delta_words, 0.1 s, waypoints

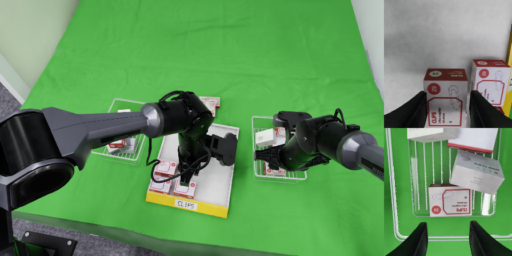R 225 609 262, 0 99 16, 100 1 -7, 37. L 2 612 266, 1 100 0, -21 0 -98, 37. Camera 689, 0 85 52, 100 0 0

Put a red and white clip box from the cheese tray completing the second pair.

R right 1 down 3 near 1 tipaway 0 open 1 L left 2 down 1 near 1 tipnear 1 close 10
